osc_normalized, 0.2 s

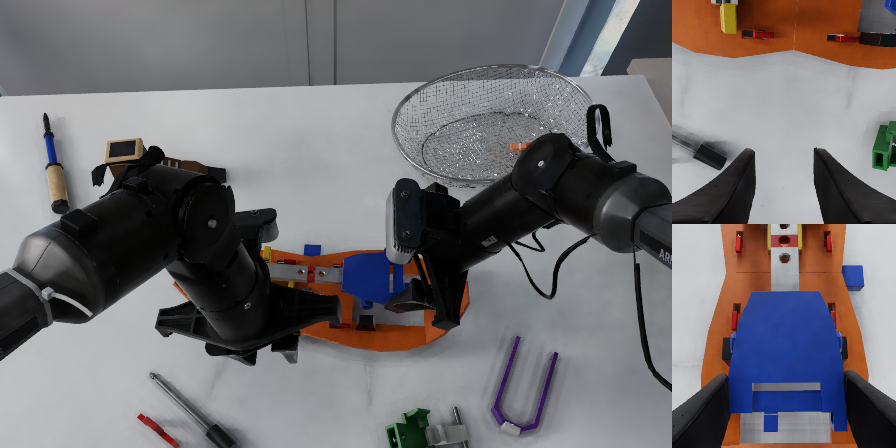R 383 -86 88, 5 56 -83, 100 -8 1, 66. L 287 51 123, -7 -19 -98, -5 -98 20, 36. Camera 83 -6 643, 56 -2 -83, -3 -100 0

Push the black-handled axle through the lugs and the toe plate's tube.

[0.005, 0.004, -0.004, 0.001, 0.001, -0.006, 0.50, -0.105, 0.025, -0.046, 0.124, -0.060, -0.453, 0.27]
